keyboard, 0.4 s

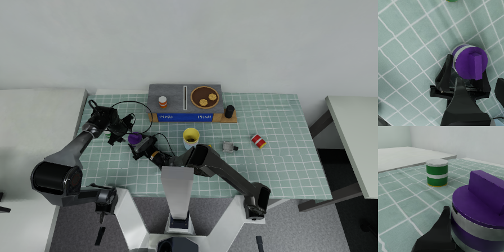R -247 889 456, -74 17 65, 66 -1 75, 68. L -267 782 431, 5 98 20, 52 -20 83, 43. Camera 914, 1 85 52, 100 -2 0

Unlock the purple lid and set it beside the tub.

R> d1 w1 x41 L> d6 f15 w13 k5 q6 j1 x10
